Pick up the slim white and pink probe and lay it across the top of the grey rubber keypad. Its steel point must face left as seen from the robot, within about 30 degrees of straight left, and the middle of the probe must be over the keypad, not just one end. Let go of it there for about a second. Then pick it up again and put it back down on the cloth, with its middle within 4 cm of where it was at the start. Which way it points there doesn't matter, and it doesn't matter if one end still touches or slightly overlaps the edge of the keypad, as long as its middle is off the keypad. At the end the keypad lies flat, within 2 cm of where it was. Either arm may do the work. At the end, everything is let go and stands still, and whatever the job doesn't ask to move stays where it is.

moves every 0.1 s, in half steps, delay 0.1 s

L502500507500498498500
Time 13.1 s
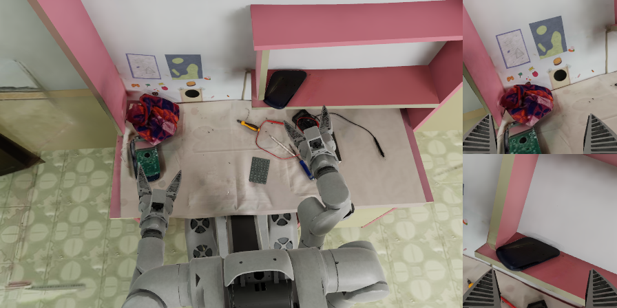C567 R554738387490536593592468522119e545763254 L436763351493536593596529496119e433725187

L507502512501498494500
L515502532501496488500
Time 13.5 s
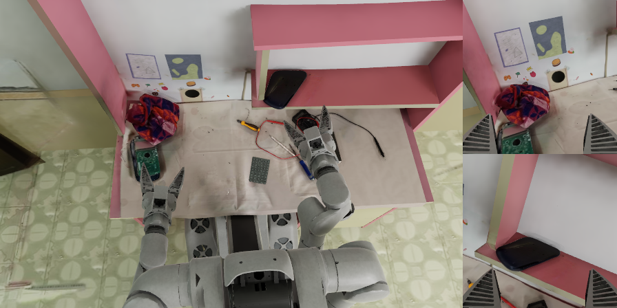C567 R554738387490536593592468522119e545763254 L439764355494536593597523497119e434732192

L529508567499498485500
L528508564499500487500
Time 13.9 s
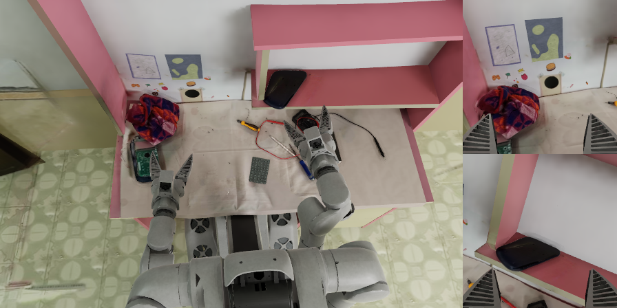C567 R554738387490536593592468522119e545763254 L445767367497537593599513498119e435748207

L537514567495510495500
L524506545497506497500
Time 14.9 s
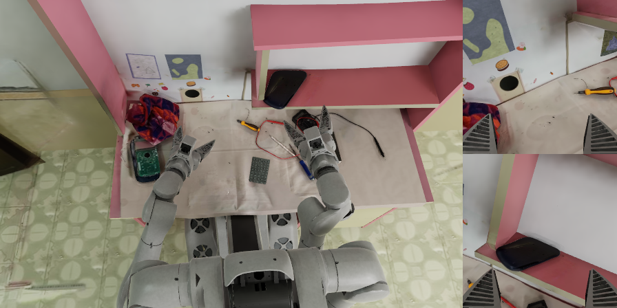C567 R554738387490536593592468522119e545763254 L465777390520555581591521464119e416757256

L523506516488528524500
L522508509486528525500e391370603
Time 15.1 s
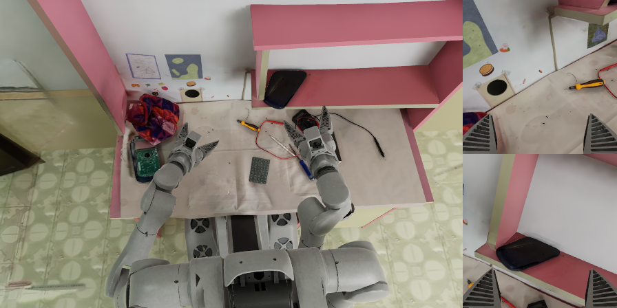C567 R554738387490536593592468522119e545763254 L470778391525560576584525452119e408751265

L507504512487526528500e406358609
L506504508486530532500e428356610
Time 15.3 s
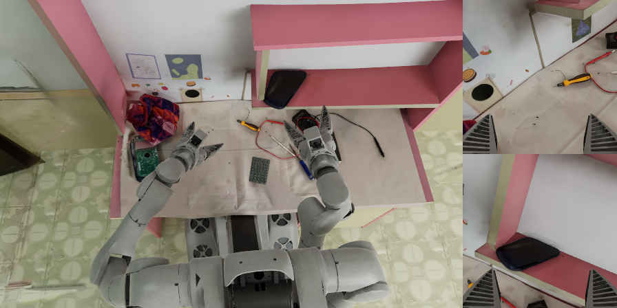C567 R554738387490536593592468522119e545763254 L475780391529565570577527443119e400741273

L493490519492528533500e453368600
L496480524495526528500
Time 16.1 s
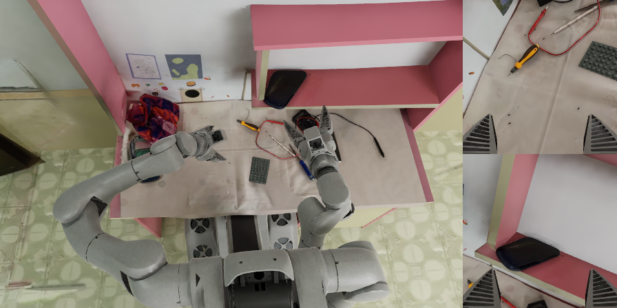C567 R554738387490536593592468522119e545763254 L482787385528587541532532411119e395702306

L521474513496530518500
L523480506494532517500
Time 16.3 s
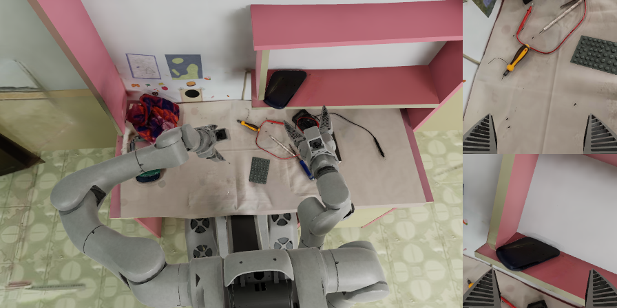C567 R554738387490536593592468522119e545763254 L484787385526590536520531407119e397694312

L527486500494532517500
L527488500494532517500
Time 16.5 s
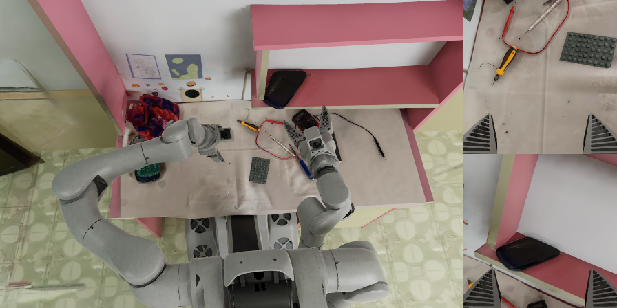C567 R554738387490536593592468522119e545763254 L486787383523593529507528404119e401688316

L526492496494534517500
L524492493492536517500
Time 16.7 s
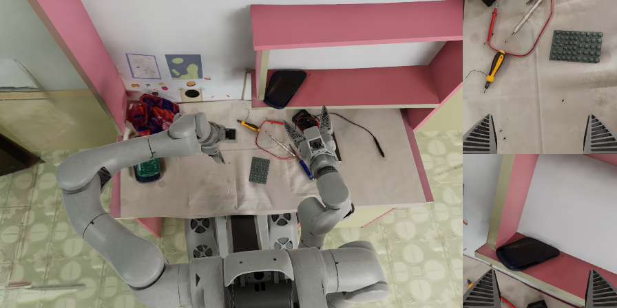C567 R554738387490536593592468522119e545763254 L488788382520595523494525403119e405683320

L523496489492536515500
L521498489492536515500
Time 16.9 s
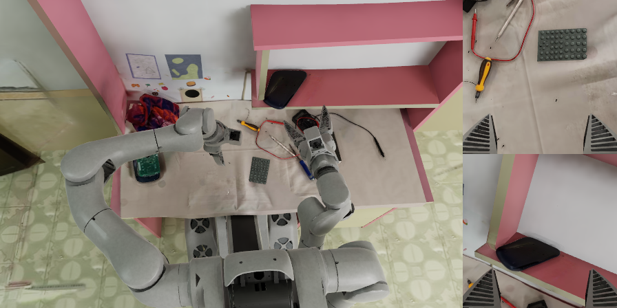C567 R554738387490536593592468522119e545763254 L490788380517597517480520404119e410679324

L518504484492536515500
L516504485495536513500
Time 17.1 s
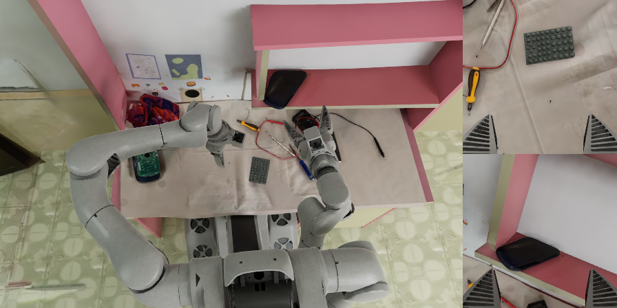C567 R554738387490536593592468522119e545763254 L491789378514598511468515407119e414676326

L513506480493536513500
L511508480493538513500e543464517
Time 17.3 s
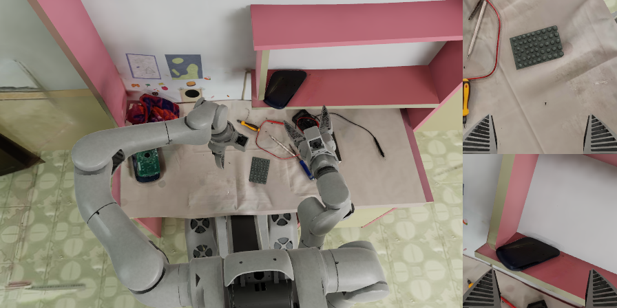C567 R554738387490536593592468522119e545763254 L492790376510599507455511411119e418674328

L508508483496534509500e542462512
L510496494499522504500
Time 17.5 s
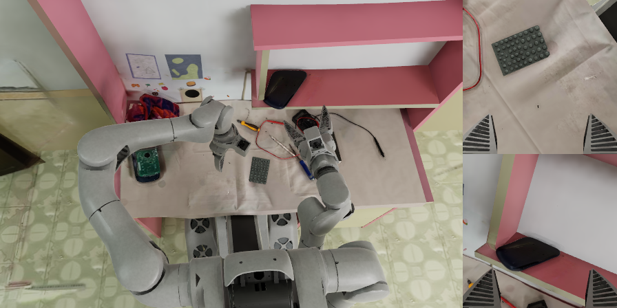C567 R554738387490536593592468522119e545763254 L493792373506600503444506417119e422671330

L508498494499518504500
L503506488499520506500
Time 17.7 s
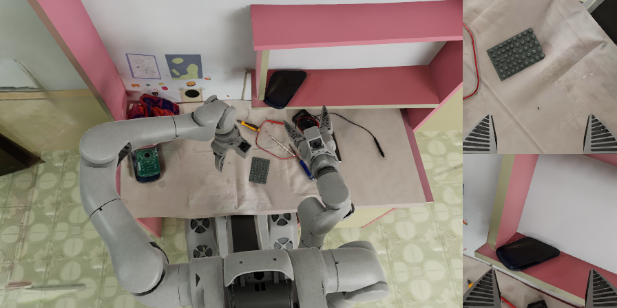C567 R554738387490536593592468522119e545763254 L493792372505600502438505422119e424669330

L502506492499520506500e528474505
L502504492499516504500e528468503
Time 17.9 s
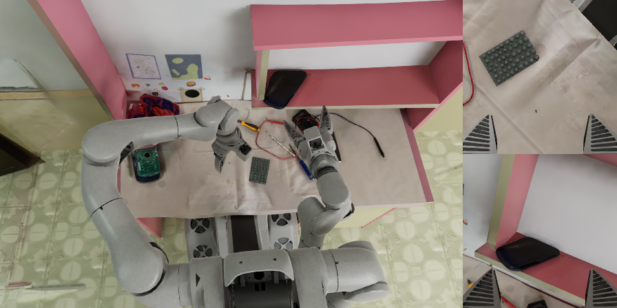C567 R554738387490536593592468522119e545763254 L493793371503600501433503426119e426668331

L506494499501512502500
L505498497500512502500
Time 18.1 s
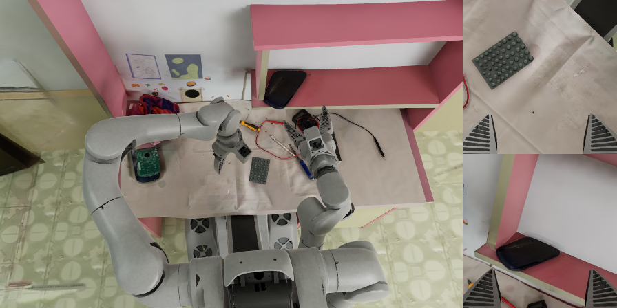C567 R554738387490536593592468522119e545763254 L493793370502600501429502430119e429666331

L502504492499514504500
L499504496499512504500e522480501
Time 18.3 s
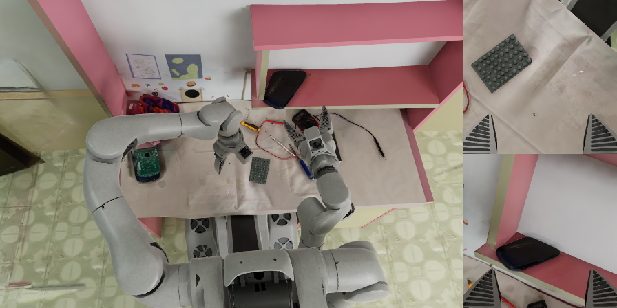C567 R554738387490536593592468522119e545763254 L494794369501600500426501433119e430665331

L499500498500506502500e516480500
L505492505
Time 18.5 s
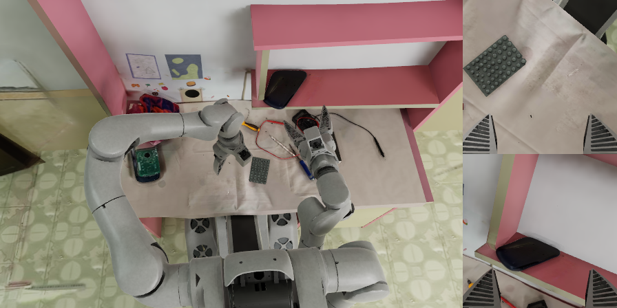C567 R554738387490536593592468522119e545763254 L493795369500600500424500435119e432664331

L504496501
hold
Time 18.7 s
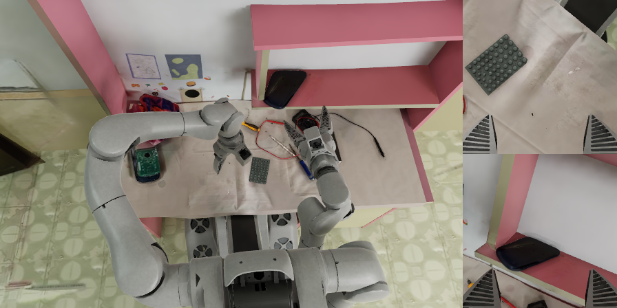C567 R554738387490536593592468522119e545763254 L493794369500600500424500435119e432663331

hold
R498504501499498498500 L494500499
R495510503499496496500 L486498497
R497514503498494493500 L476498496500500498500
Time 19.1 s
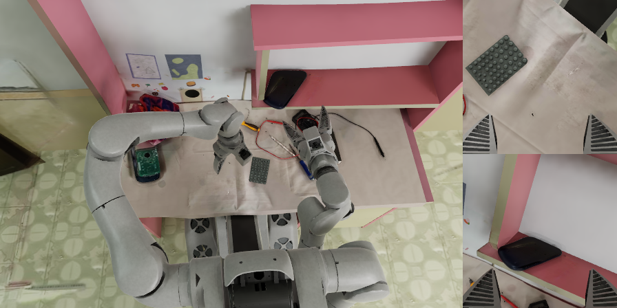C567 R553738387489536593592468523119e546764254 L493794369500600500424500436119e431662331

R497520503496492493500e495498495 L471498499
R493520504498492493500e489496493 L468498503501502496500e481480485
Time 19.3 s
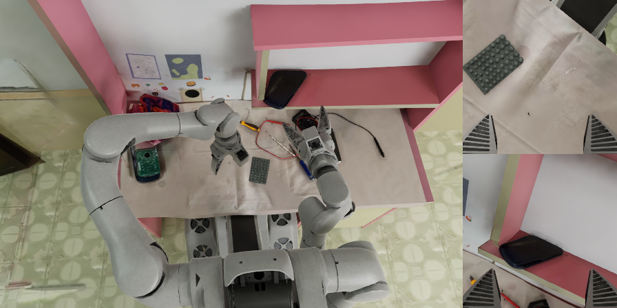C567 R553740388488537592590466525119e547764254 L491794368501600500424500435119e429662330

R489520502497492495500 L470496503e485478486
R496524499496492493500 L475490502
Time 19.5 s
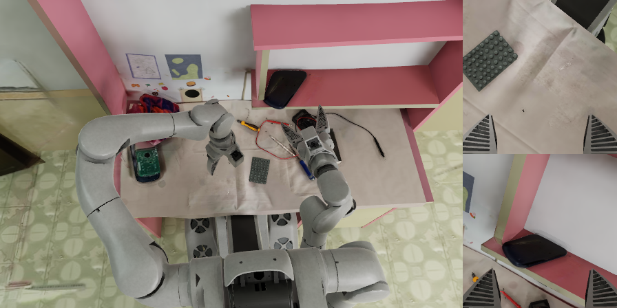C567 R552741388486538591589464528119e546764254 L487794368502600500423501436119e427660329

R490526500494492492500 L471494499500500498500
R490528500494492492500 L469498499501500496500
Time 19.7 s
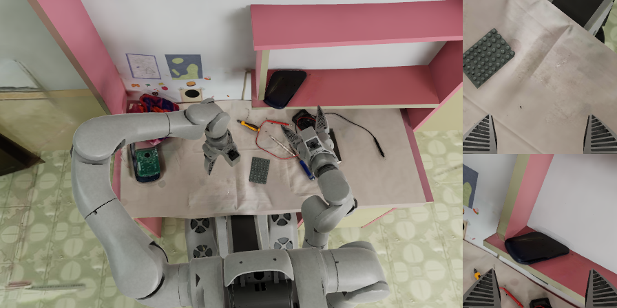C567 R551744388485540590587463532119e547764253 L485793368503600500423502436119e425659328

R492524500496490493500 L469498501
R490524500496490493500 L469496501503500497500
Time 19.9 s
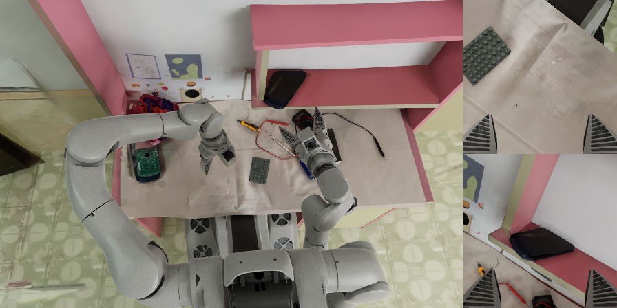C567 R550746388483542589585461535119e549764254 L482793368504600500423503436119e422659326

R492526498496492493500 L473496502
R491526496496492493500 L473496502
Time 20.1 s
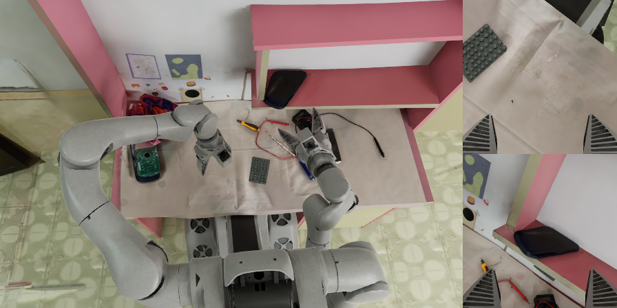C567 R549748388481544588583460538119e551765254 L479793367505600500423504436119e419658324

R491528494494492490500 L471498501500500498500
R491530496494492490500 L471498501
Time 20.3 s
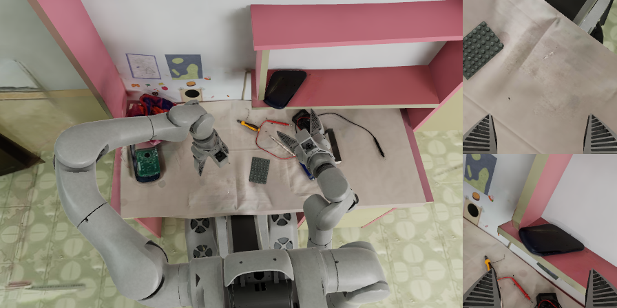C567 R548751388480546587581459541119e552765253 L477793367506600500423505436119e417658323

R495530497494492490500 L471498501501500496500e479490483
R491530494494492492500 L471498499
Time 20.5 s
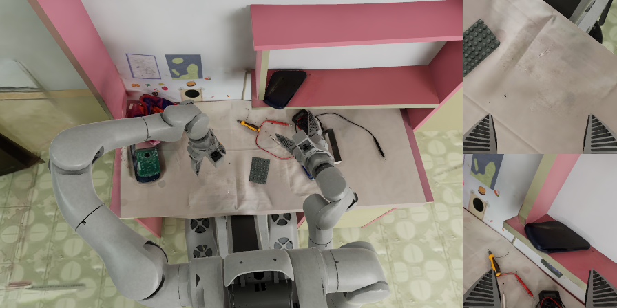C567 R547754387479548585579457544119e554765253 L474793367507600500424505436119e415658322

R489530493494490492500e538506503 L473492502
R493522496495492495500e540506503 L481496502
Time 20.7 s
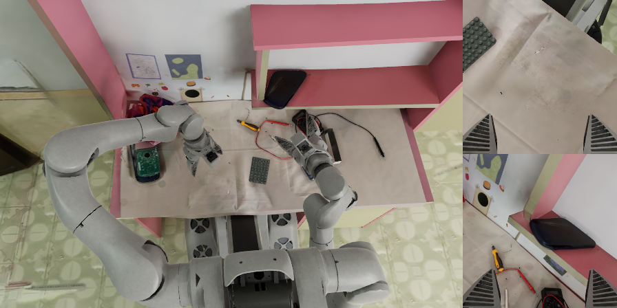C567 R546756387477550583576456547119e556766253 L471792367508600500424506436119e413657320

R497522497496494493500 L481498502502500499500
R493524496496494491500 L478500499
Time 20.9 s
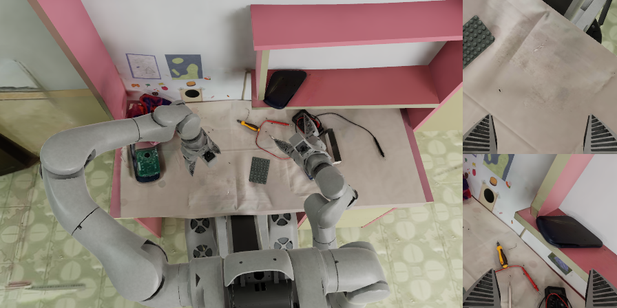C567 R546759386477552582574455550119e559766254 L470792367508600501424507436119e411657319

R487528493496492491500 L477498501
R485530492495490488500e541502502 L479498501500502498500
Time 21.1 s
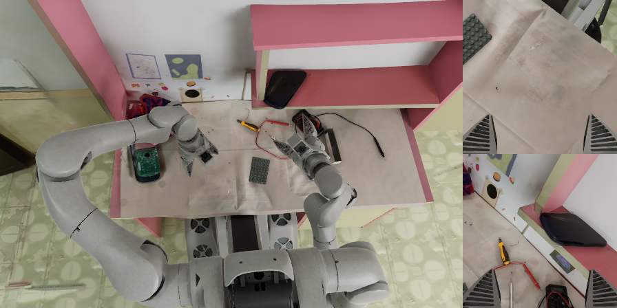C567 R545761386477554581572453552119e561767254 L468792366509600501424507436119e410657317

R485530492495490488500e548502505 L477498501
R489524495496492491500 L479498501
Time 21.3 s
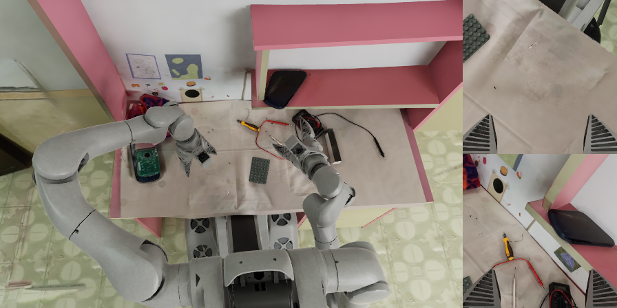C567 R544764385476556579568451555119e564767253 L466792366510600501423508436119e408657316

R487524495496490491495 L483498502
R485526494497488487495 L484500500
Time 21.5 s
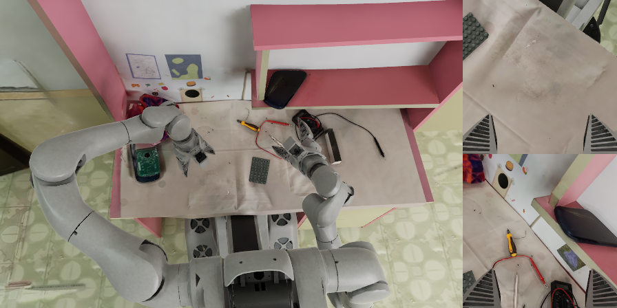C567 R543767385476558578565450557118e568767254 L465791366510599501424508436119e407657315

R483526494497488485500e545498509 L485500501500500500500
R483528494497488485500e551498512 L485500501
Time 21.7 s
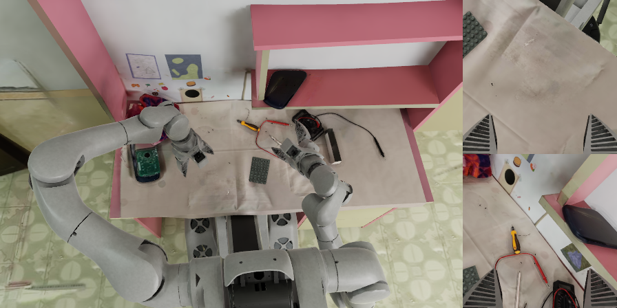C567 R541769384476560576560448561114e570767254 L464791366511599501424509436119e406657315

R494518499498492489500 L487502501
R492518500499490487500 L491502502
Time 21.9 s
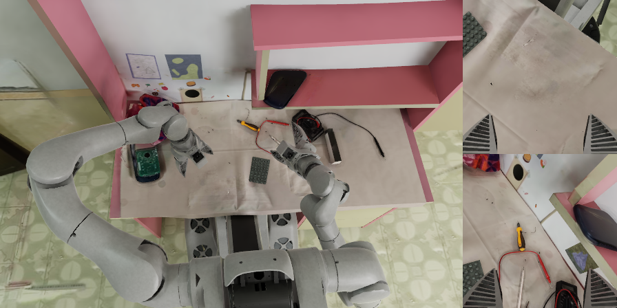C567 R540772384476562575555446563114e575767255 L463791366511599501424509436119e406657314

R486524499498486483500 L493500502
R482528496499484479500e546494521 L494500501
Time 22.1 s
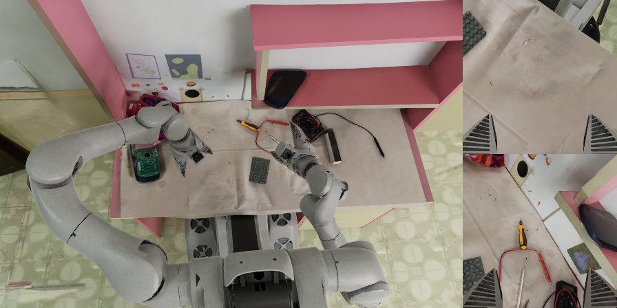C567 R539774383476563573551444565114e577766256 L463791366511599501424509436119e406657314

R492516500499490485500e541494518 L494502501
R499514504502490484500 L494502501
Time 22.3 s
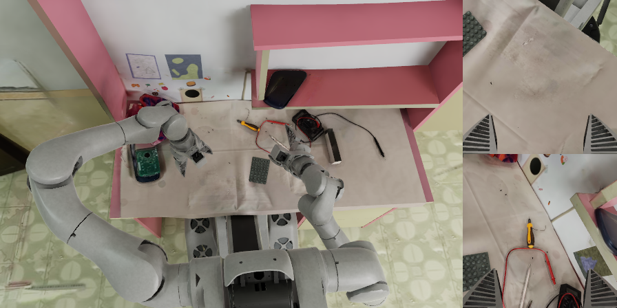C567 R537776383476565572543441568114e581766258 L463791366511599501424509436119e406657314

R491522502501484478500 L496502499
R489520502501486480500e558484541 L496500499
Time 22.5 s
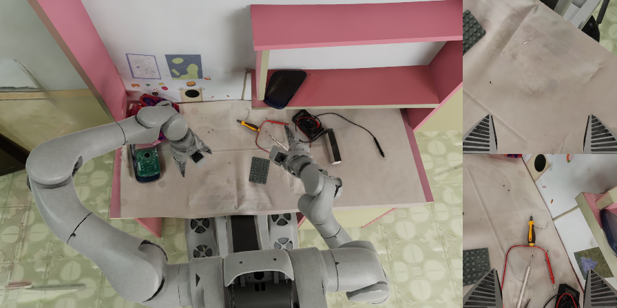C567 R537778383477567571537439570114e585765260 L462791366511599501424509436119e406657314

R493518504502484476495e585472568
R496518507501480469495
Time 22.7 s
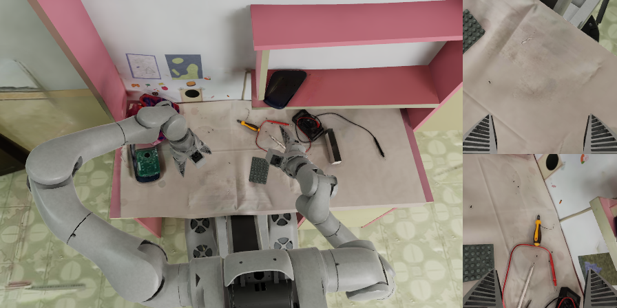C567 R535781382478569569528436572113e591763264 L462791366510599501424508436119e406657314

R501516513502478467500
R508510518504478468500
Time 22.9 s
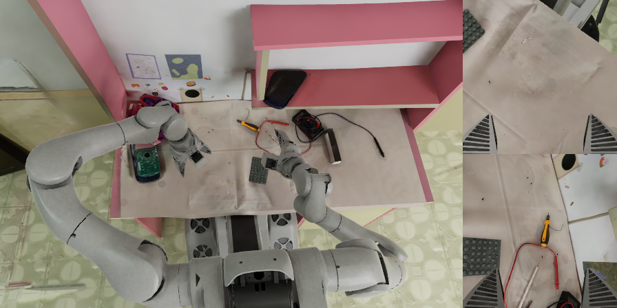C567 R533784382479571567515434574109e601759272 L462791366510599501424508436119e406657314

R506508516504478468500
R503508513502478467500e560416611 Le506490501
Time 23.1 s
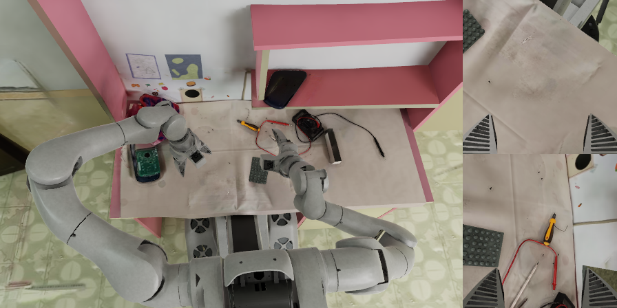C567 R532786382482573566502434575109e607753281 L462791366510599501424508436119e406657314

R510496525504478468494e546414608 Le506490501
R513478538507478471494 L507496504
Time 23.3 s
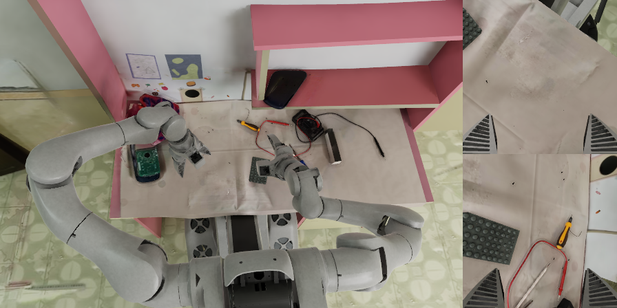C567 R532790380484576563487436575108e613746291 L461792366510600501423508436119e406657314

R506486528503476472500 L504500501
R503494521501476471500e515432567
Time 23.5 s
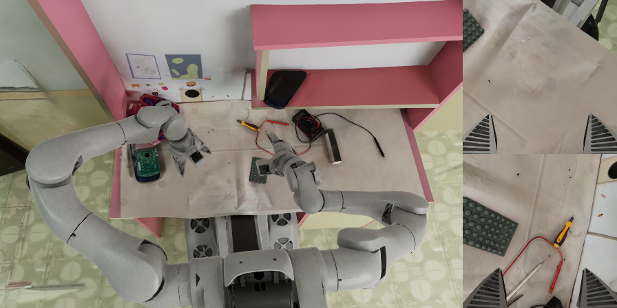C567 R532790382487578561474437574103e616739299 L462791366510599501423508436119e406656314

R506486528503474472500
R504486526502474474500
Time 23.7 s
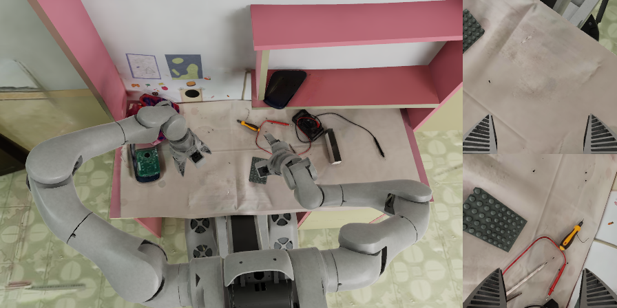C567 R532790384489580560458442570103e617731306 L462791366510599501424508436119e406656314

R505498515498472473495
R505500515498472475495
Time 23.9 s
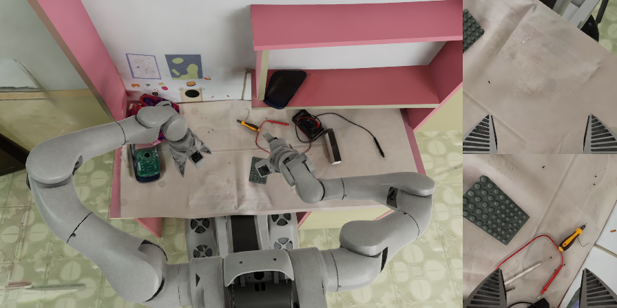C567 R532791384491581558449446567102e617728308 L462791366510599501424508436119e406656314

R507500514498472475500
R506506508495470476500e506456526
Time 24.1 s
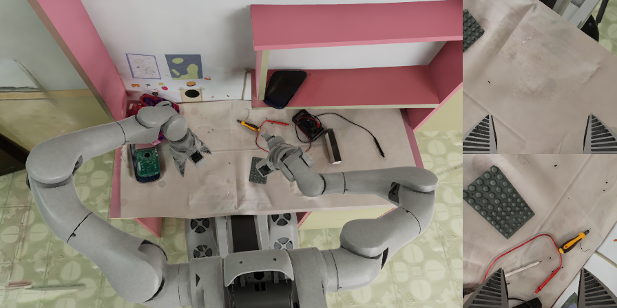C567 R533791385492582556438452561098e618725311 L462791366510599501424508436119e406656314

R505502512495470476500e507452524
R507492520497470477500
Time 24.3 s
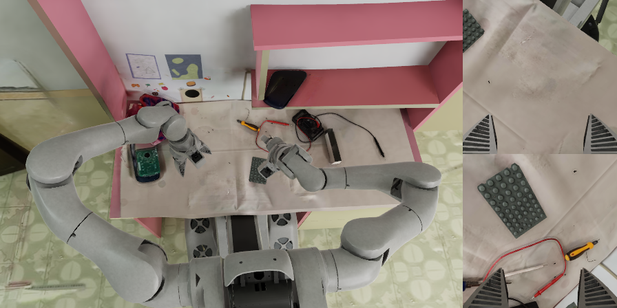C567 R533793385493585553427459555098e619721313 L462791366510599501424508436119e406656314

R505498515496468481494
R506504510494466482494
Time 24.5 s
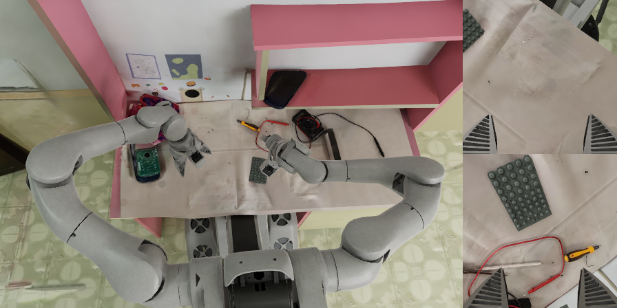C567 R533793386494586551419466547097e619717315 L462791366510599501424508436119e406656314

R508506508494466482500
R508506508496466483500e505458514
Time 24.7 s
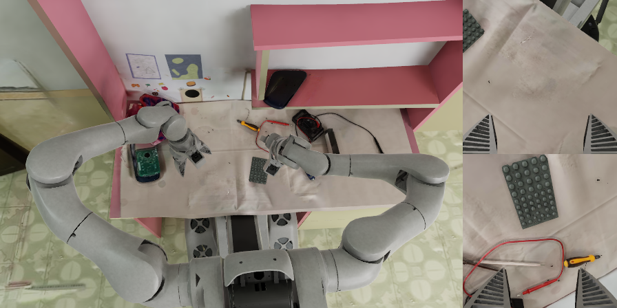C567 R534793387493587548411472537092e620714315 L462791366510599501424508436119e406656314

R509508506495466485500e508458510
R506494518497466487500
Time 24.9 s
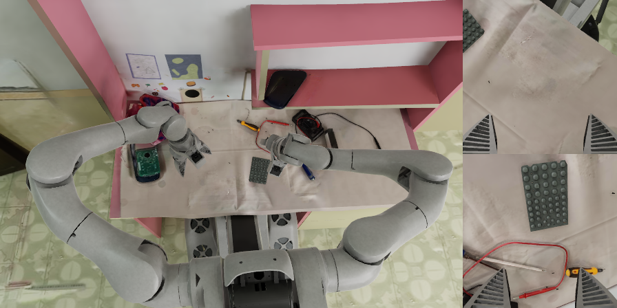C567 R534795386493589545406479526092e620711316 L462791366510599501424508436119e406656314

R507502512496464489500
R509510506496464491500
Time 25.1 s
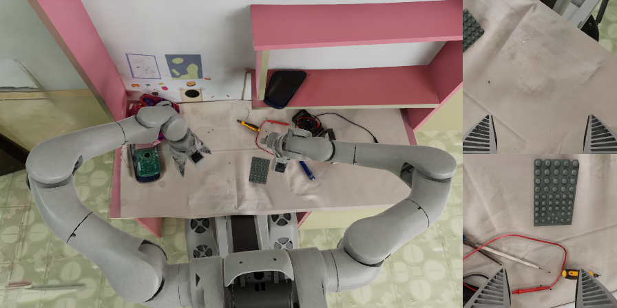C567 R535795388491590543402483514092e621708317 L462791366510599501424508436119e406656314

R511512505496464493500
R509510506496462493500
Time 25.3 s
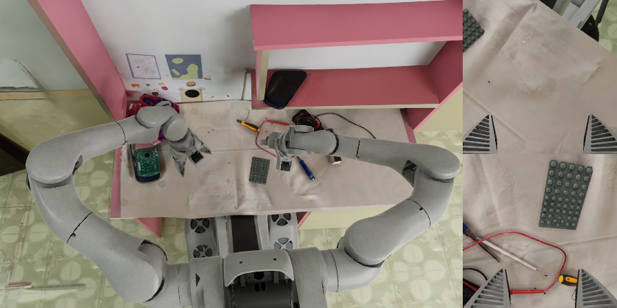C567 R535796388487591540401486501092e621706317 L462791366510599501424508436119e406656314

R511510507498464493500
R509508506498466493500
